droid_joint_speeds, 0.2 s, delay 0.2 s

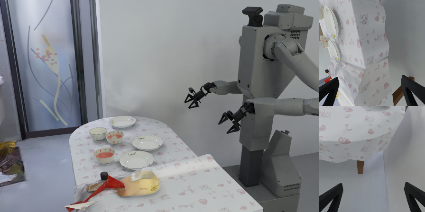R joints 28 -8 -4 122 0 -42 1, 436 -287 130, 79 -8 -61, 2 -99 15, 89. L joints -19 56 -34 -129 -52 41 26, 365 193 130, 73 -12 -67, -66 11 -74, 89. Torso joints -257. Base. Head 0 33. Camera 1206 1743 906, -24 -91 -34, -97 26 0

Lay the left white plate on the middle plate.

[0.00, 0.00, 0.00, 0.00, 0.00, 0.00, 0.00, 0.01, 0.00, 0.00, 0.00, 0.00, 0.00, 0.00, 0.00, 0.01, 0.000, 0.045, 0.024, -0.02, 0.00, 0.00]
